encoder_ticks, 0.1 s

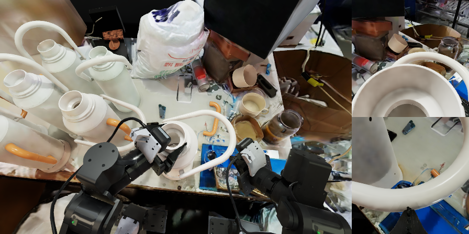R joints -8 53 68 -70 -37 -38, 217 -116 276, 54 54 -65, 67 -74 -5, 0. L joints -11 46 65 -36 29 10, 240 57 374, 72 -64 -26, -67 -74 -2, 71. Camera 102 11 781, 43 10 -90, 12 -99 -6
1959,2655,2826,1253,1628,1621,0,1918,2569,2784,1640,2379,2157,71

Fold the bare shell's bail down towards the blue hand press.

1929,2673,2893,1245,1549,1575,0,1919,2574,2784,1635,2388,2131,31
